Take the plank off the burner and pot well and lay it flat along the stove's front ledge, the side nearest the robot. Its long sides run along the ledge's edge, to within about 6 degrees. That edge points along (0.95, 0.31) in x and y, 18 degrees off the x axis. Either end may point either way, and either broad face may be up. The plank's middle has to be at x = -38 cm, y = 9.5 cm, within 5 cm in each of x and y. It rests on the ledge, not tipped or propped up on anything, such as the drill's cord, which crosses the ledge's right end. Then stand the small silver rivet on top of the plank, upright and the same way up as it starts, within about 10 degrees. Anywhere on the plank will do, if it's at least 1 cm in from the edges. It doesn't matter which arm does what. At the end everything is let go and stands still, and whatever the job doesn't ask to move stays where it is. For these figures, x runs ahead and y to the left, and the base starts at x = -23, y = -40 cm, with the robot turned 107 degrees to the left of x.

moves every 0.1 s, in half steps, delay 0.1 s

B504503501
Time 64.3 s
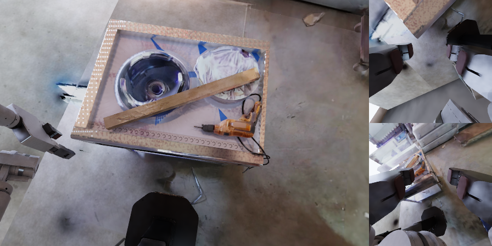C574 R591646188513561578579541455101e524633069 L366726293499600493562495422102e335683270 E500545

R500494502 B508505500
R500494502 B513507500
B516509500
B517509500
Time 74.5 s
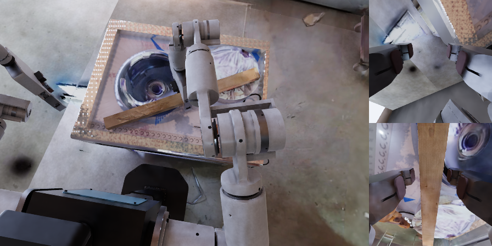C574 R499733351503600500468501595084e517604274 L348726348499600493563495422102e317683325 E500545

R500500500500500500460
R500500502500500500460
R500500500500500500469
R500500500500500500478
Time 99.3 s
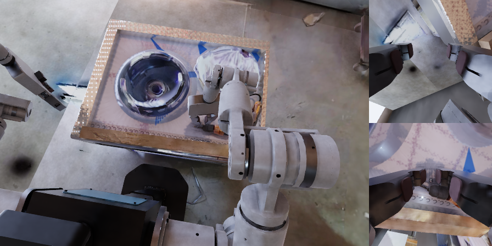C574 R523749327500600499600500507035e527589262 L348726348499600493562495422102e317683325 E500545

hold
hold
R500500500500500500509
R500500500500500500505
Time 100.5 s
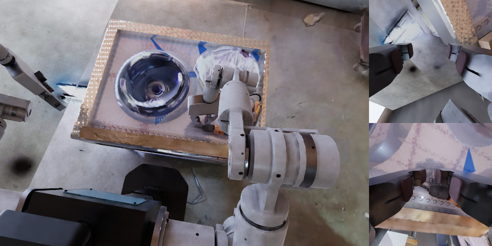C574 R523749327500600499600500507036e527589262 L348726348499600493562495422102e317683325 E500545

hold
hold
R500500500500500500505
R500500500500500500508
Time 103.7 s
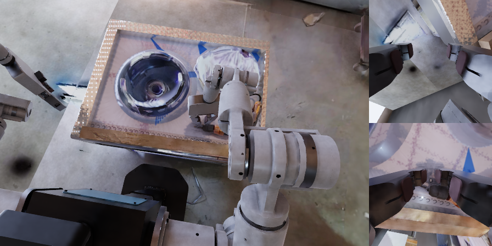C574 R523749327500600500600500507032e527589262 L348726348499600493562495422102e317683325 E500545

R500500500500500500505
R500500500500500500508
R500500500500500500507
hold
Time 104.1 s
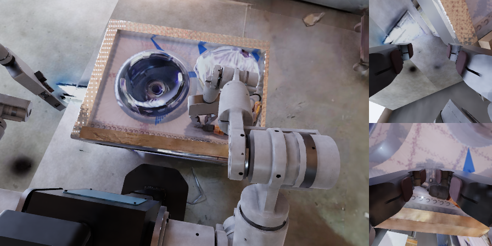C574 R523749327500600500600500507038e527589262 L348726348499600493562495422102e317683325 E500545

hold
hold
hold
R500500500500500500508
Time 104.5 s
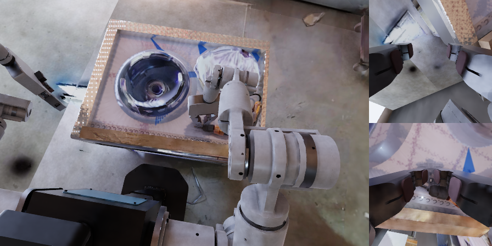C574 R523749327500600500600500507031e527589262 L348726348499600493562495422102e317683325 E500545

hold
hold
hold
hold
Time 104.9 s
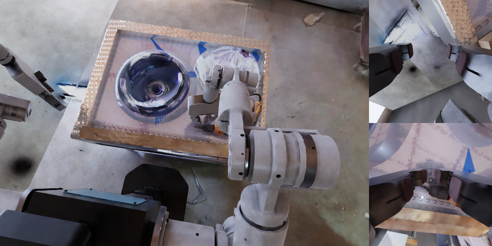C574 R523749327500600500600500507031e527589262 L348726348499600493562495422102e317683325 E500545

R500500500500500500505
R500500500500500500508
hold
hold
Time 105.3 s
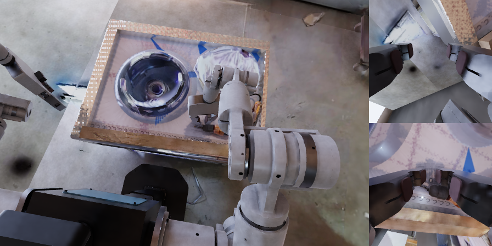C574 R523749327500600500600500507037e527589262 L348726348499600493562495422102e317683325 E500545

hold
hold
R500502500500500500505
R502502498500500500508
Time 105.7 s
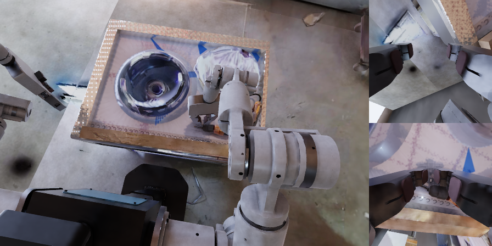C574 R523749327500600500600500507030e527589262 L348726348499600493562495422102e317683325 E500545

R501502496500500500505
R501504496
Re517500503
R500502500e519500505
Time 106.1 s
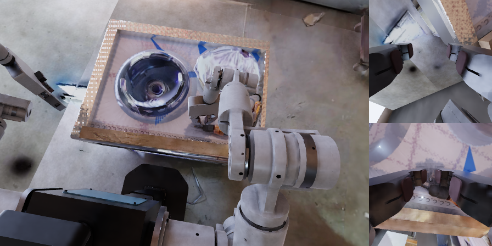C574 R523749326500600499600500507031e527589262 L348726348499600493562495422102e317683325 E500545

R498504500498500500505
R498504500500500500509
R500504500500500500506
hold
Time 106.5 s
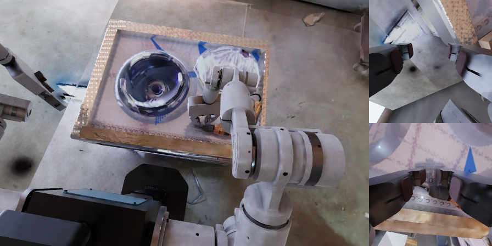C574 R523750327500600499600500507038e529589263 L348726348499600493562495422102e317683325 E500545

R500502502
R500504500e514500502
R500504500500500500505e517500503
R498504500500500502506
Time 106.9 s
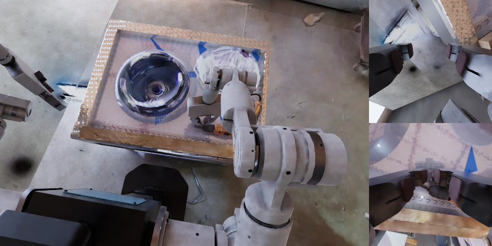C574 R523750326500600499600500507032e530589263 L348726348499600493562495422102e317683325 E500545

hold
hold
hold
R500504500
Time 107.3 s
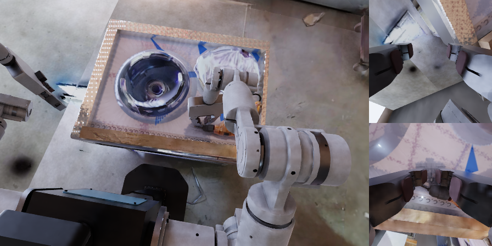C574 R523751326500600499600500507033e532589263 L348726348499600493562495422102e317683326 E500545

R500504502
R500500500
R500500500
R500500500
R500498500
R500496500
hold
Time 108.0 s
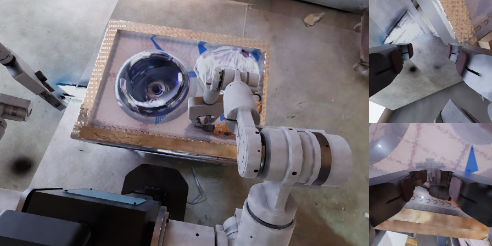C574 R523751326499600499600501507034e532589263 L348726348499600493562495422102e317683326 E500545

hold
hold
hold
hold
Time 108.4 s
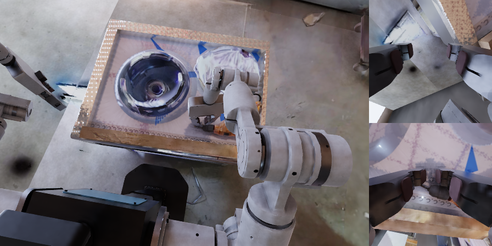C574 R523750326499600499600501507034e532588263 L348726348499600493562495422102e317683326 E500545

hold
R500500500500500500507
R500500500500500500507
hold
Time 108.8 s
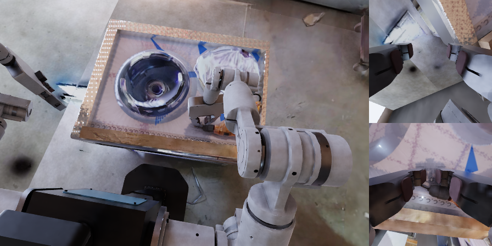C574 R523750326499600499600501507037e532588263 L348726348499600493562495422102e317683326 E500545

hold
hold
hold
R500500500500500500505
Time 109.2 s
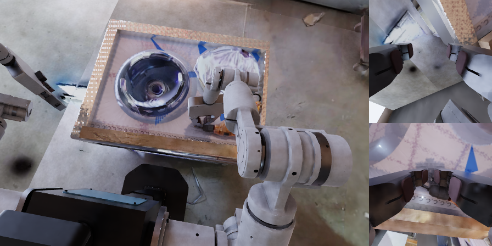C574 R523750326499600499600501507028e532588263 L348726348499600493562495422102e317683326 E500545

R500500500500500500507
R500500500500500500506
hold
hold
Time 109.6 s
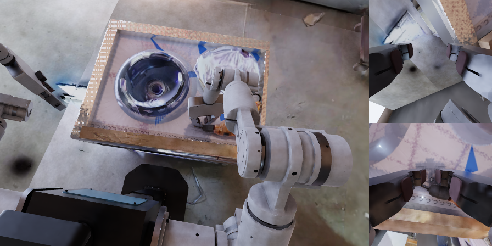C574 R523750326499600499600501507035e532588263 L348726348499600493562495422102e317683326 E500545

hold
R500500500500500500505
R500500500500500500509
hold
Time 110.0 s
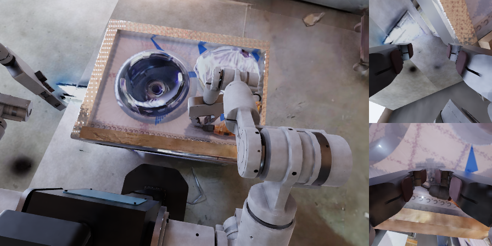C574 R523750326499600499600501507036e532588263 L348726348499600493562495422102e317683326 E500545

hold
hold
hold
R500500500500500500505
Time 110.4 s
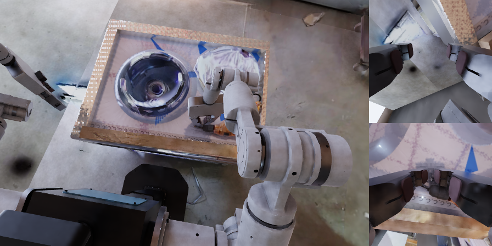C574 R523750326499600499600501507029e532588263 L348726348499600493562495422102e317683326 E500545

R500500500500500500508
R500500500500500500505
hold
hold
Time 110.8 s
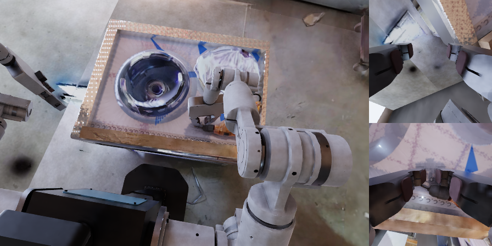C574 R523750326499600499600501507035e532588263 L348726348499600493562495422102e317683326 E500545

hold
R500500500500500500505
R500500500500500500508
R500500500500500500506
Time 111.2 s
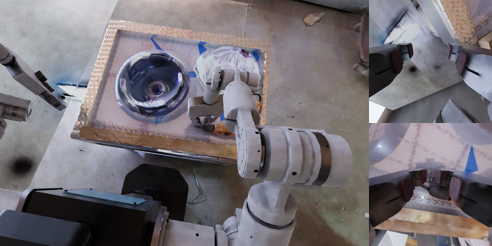C574 R523750326499600499600501507035e532588263 L348726348499600493562495422102e317683326 E500545

hold
hold
hold
R500500500500500500505
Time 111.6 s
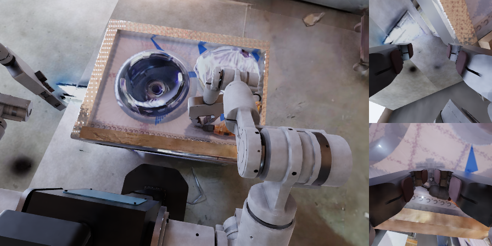C574 R523750326499600499600501507029e532588263 L348726348499600493562495422102e317683326 E500545

R500500500500500500508
R500502500500500500487
R502504500500500500482
hold
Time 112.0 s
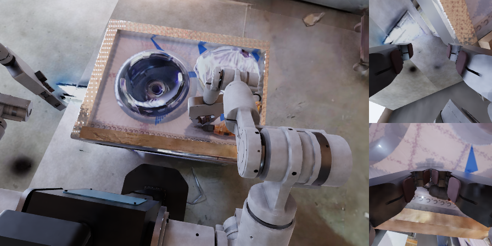C574 R523750326499600499600501507016e532588263 L348726348499600493562495422102e317683326 E500545

hold
hold
hold
R500492502
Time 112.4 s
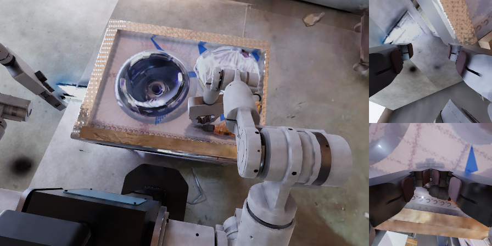C574 R523750326499600499600501507016e532588263 L348726348499600493562495422102e317683326 E500545

R501484504
R501472504
R499464504
R499448506
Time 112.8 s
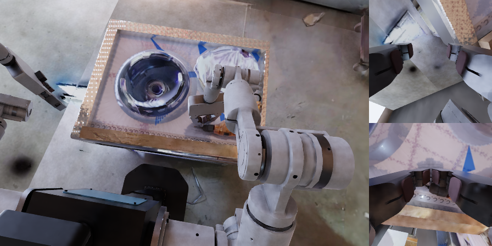C574 R523747326499600499600501507016e532587261 L348726348499600493562495422102e317683326 E500545

R501434504
R497434482
R495440460
R496460464e509470456
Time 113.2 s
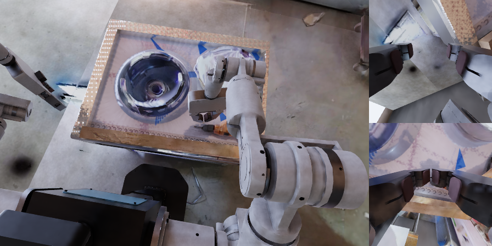C574 R523734324500600499600500507016e531582255 L348726348499600493562495422102e317683325 E500545

R496480476e511482472
R494488479
R497490480
R497490482
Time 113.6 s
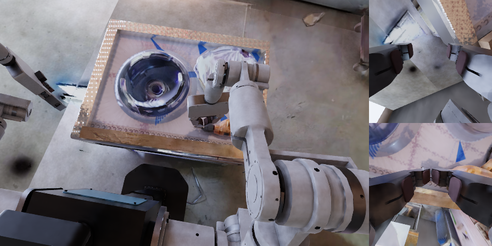C574 R522729318500600499600500507016e532578248 L348726348499600493562495422102e317683325 E500545

R499490484
R500490486
R498492488
R498494490
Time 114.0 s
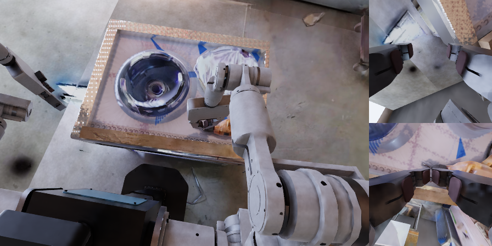C574 R522727314500600499600500507016e532576245 L348726348499600493562495422102e317683325 E500545

R498494490
R498494490
R499494492
R499496494
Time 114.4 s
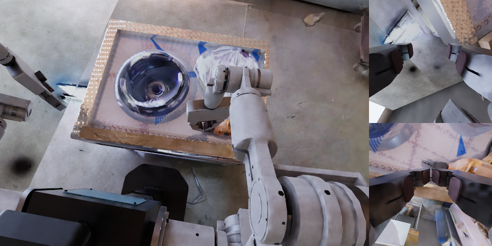C574 R522726312500600499600500507016e532575242 L348726348499600493562495422102e317683325 E500545

R499496494
R501496494
R501498494
R499498494
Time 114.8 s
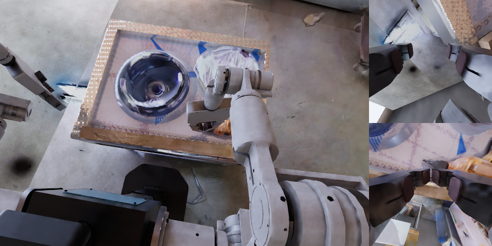C574 R521725311500600499600500507016e532574241 L348726348499600493562495422102e317683325 E500545

R499496496
R499498496
R499498496
R499498496
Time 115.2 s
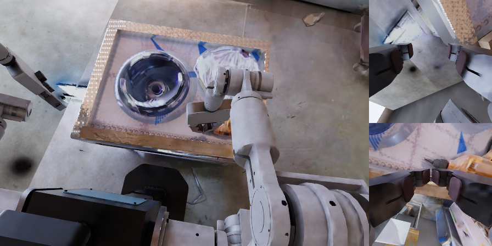C574 R521725310500600499600500507016e532574240 L348726348499600493562495422102e317683325 E500545

R499498496
R499498496
R499496496
R499496496
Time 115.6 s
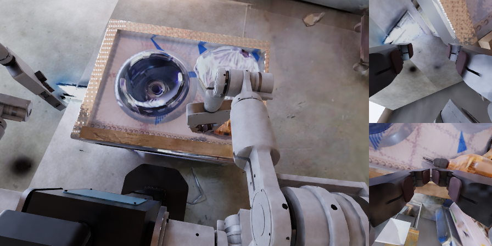C574 R521724309500600499600500507016e531574239 L348726348499600493562495422102e317683325 E500545

R499498496
R499498496
hold
hold
